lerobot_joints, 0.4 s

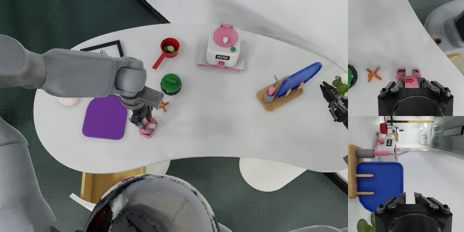R joints 6 18 -103 68 -19 24 67, 528 -462 173, 85 53 1, -1 0 100, 19. L joints -37 -66 110 -94 -47 22 39, 425 86 52, -6 -12 -99, -92 38 1, 29. Camera 2 -20 1143, 39 2 -92, 4 -100 0
{"right_j1.pos": 6.3, "right_j2.pos": 17.7, "right_j3.pos": -103.1, "right_j4.pos": 67.6, "right_j5.pos": -19.0, "right_j6.pos": 24.2, "right_j7.pos": 67.0, "right_grip.pos": 19, "left_j1.pos": -37.0, "left_j2.pos": -65.6, "left_j3.pos": 109.6, "left_j4.pos": -94.0, "left_j5.pos": -47.4, "left_j6.pos": 22.2, "left_j7.pos": 39.4, "left_grip.pos": 29}

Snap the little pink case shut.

{"right_j1.pos": 6.3, "right_j2.pos": 17.7, "right_j3.pos": -103.1, "right_j4.pos": 67.6, "right_j5.pos": -19.0, "right_j6.pos": 24.2, "right_j7.pos": 67.0, "right_grip.pos": 20, "left_j1.pos": -34.7, "left_j2.pos": -67.1, "left_j3.pos": 109.2, "left_j4.pos": -92.9, "left_j5.pos": -47.4, "left_j6.pos": 22.7, "left_j7.pos": 37.7, "left_grip.pos": 30}
